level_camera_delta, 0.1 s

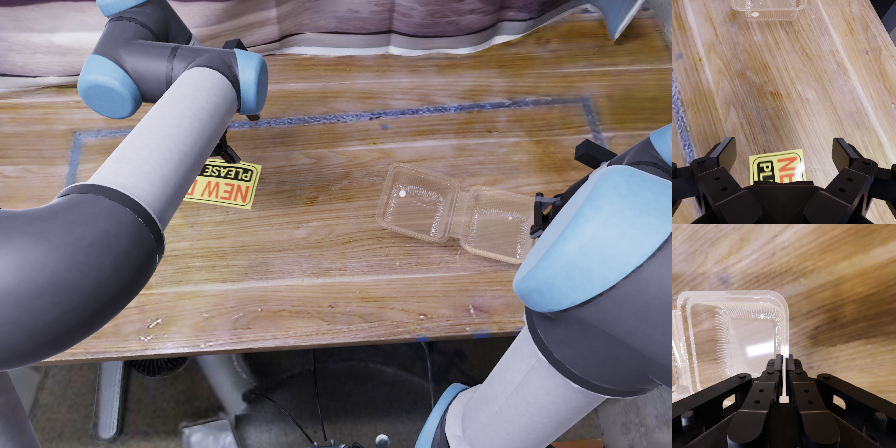R 338 898 489, -35 93 10, 89 36 -26, 3. L -157 789 605, 42 90 -12, -29 0 -96, 85. Camera 965, -1 87 49, 100 1 0

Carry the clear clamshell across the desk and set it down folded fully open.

R518515497500500500498 L500500500500500500499
